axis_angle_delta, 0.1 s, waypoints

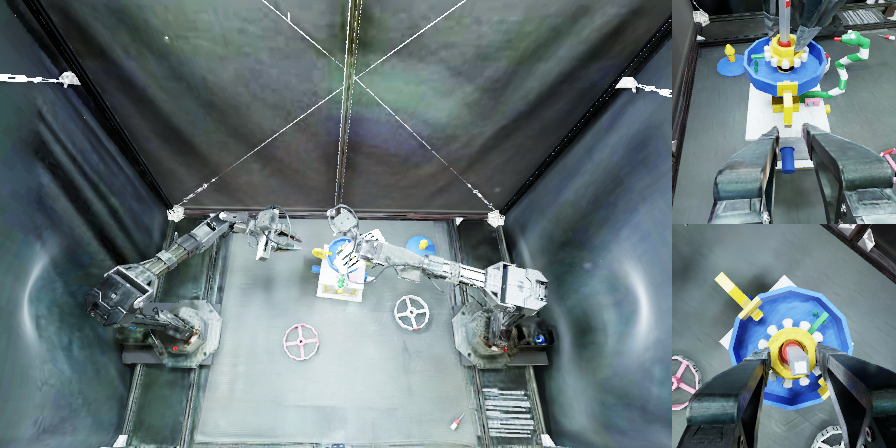R 188 -17 250, 39 32 -86, 64 -77 0, 34. L 210 122 249, -12 -92 -38, -99 13 2, 17. Camera -230 48 1236, 46 -3 -89, 0 -100 3

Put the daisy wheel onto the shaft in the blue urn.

right position: 0.0 0.0 -0.5; gripper: 2.2
left position: 0.0 -0.1 0.0; rotation: 0.15 -0.99 -0.04 0.3; gripper: 1.6
